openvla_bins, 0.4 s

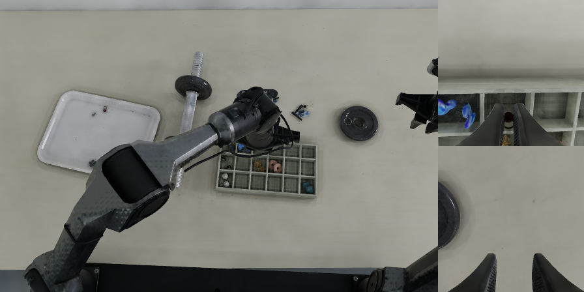R 442 -47 815, 2 33 94, 93 33 -14, 26. L 97 -3 868, 13 28 95, 99 4 -15, 7. Camera 855, -1 -36 -93

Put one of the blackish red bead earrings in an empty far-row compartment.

128 128 128 128 128 128 65 128 128 128 127 127 128 57
